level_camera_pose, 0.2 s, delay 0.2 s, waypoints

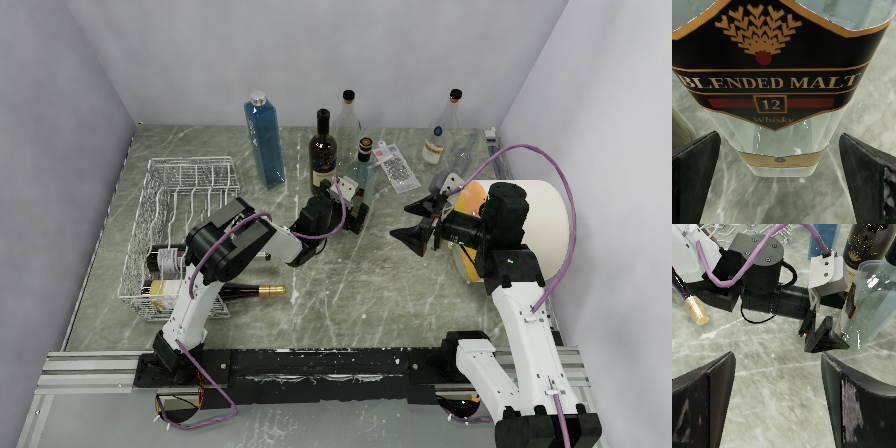R 155 661 418, -86 20 47, 48 -2 88, 60. L 77 870 606, 59 15 79, 80 2 -60, 86. Camera 931, 3 85 52, 100 -4 0
R539665355414520547548498588060 L519718402559515579580502440086

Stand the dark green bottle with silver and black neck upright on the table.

R539665355414520547548497588061 L515699396560499580580500440087
